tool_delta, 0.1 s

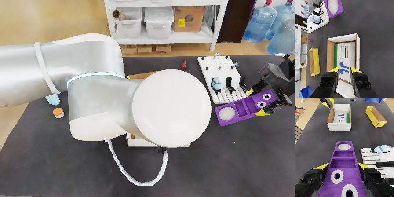R 354 493 409, -40 92 0, -3 -1 100, 70. L 31 505 327, 2 87 48, 0 48 -87, 26. Camera 595, -1 75 67, 100 1 0

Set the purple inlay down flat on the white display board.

R487498521501520502487 L497500501500499500501
